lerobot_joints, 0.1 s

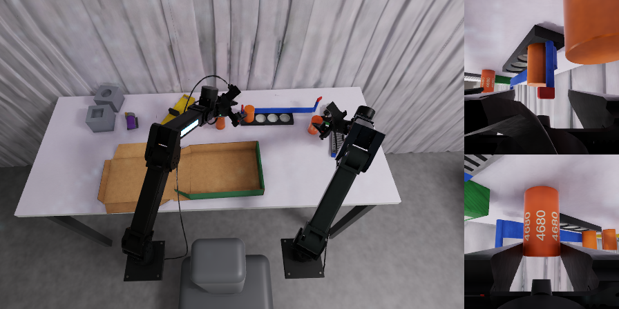R joints -32 149 107 -24 -57 -62, 536 -401 72, 63 61 -49, -70 72 0, 46. L joints -22 153 118 -5 33 24, 581 -72 103, 43 -75 -50, 87 49 0, 74. Camera -159 -43 1004, 50 1 -87, -1 -100 -2
{"right_j1.pos": -31.8, "right_j2.pos": 149.4, "right_j3.pos": 107.3, "right_j4.pos": -24.1, "right_j5.pos": -57.0, "right_j6.pos": -61.6, "right_grip.pos": 55, "left_j1.pos": -21.5, "left_j2.pos": 152.5, "left_j3.pos": 118.2, "left_j4.pos": -4.8, "left_j5.pos": 32.6, "left_j6.pos": 23.9, "left_grip.pos": 89}

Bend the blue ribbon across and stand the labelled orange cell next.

{"right_j1.pos": -31.2, "right_j2.pos": 149.0, "right_j3.pos": 107.1, "right_j4.pos": -23.7, "right_j5.pos": -59.6, "right_j6.pos": -61.2, "right_grip.pos": 0, "left_j1.pos": -23.1, "left_j2.pos": 158.6, "left_j3.pos": 125.1, "left_j4.pos": -4.5, "left_j5.pos": 31.0, "left_j6.pos": 22.4, "left_grip.pos": 87}
